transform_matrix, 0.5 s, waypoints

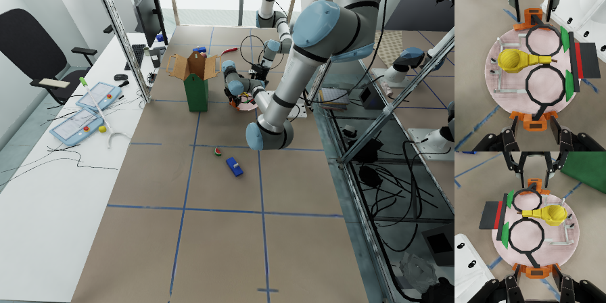R 208 -81 62, 29 28 -92, 70 -72 0, 61. L 362 71 63, -15 -15 -98, -69 72 -1, 61. Camera 388 1115 996, 1 -56 -83, -100 -3 1
right matrix: 0.659 0.696 0.286 0.208 0.638 -0.718 0.279 -0.081 0.399 -0.001 -0.917 0.062; gripper: 0.061
left matrix: -0.706 -0.693 -0.146 0.362 -0.677 0.721 -0.148 0.071 0.207 -0.006 -0.978 0.063; gripper: 0.061

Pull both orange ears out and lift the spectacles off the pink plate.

right matrix: 0.660 0.690 0.296 0.209 0.633 -0.724 0.276 -0.080 0.404 0.005 -0.915 0.061; gripper: 0.000
left matrix: -0.710 -0.689 -0.147 0.360 -0.673 0.725 -0.146 0.069 0.207 -0.005 -0.978 0.061; gripper: 0.000
